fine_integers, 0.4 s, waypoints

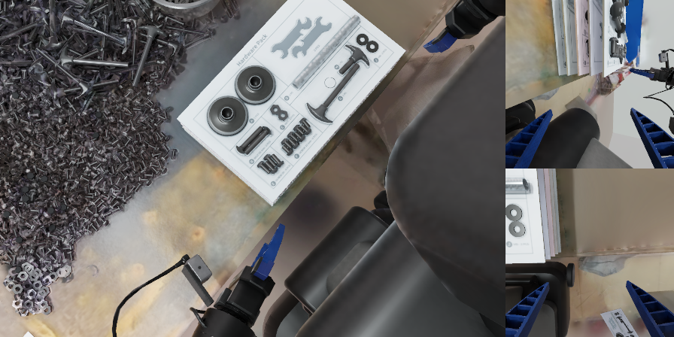R 168 -436 133, 18 0 -98, 1 -100 0, 102. L 146 53 89, 22 -91 -34, 2 -34 94, 101. Camera 152 99 1002, 12 -13 -99, -74 -67 0
16811,-43602,13340,31265,87,2804,10212,14600,5309,8905,19123,1676,2062,10138

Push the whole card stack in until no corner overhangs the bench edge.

16684,-44116,14556,31231,127,2626,10220,14151,5303,8662,19150,1624,1979,10189
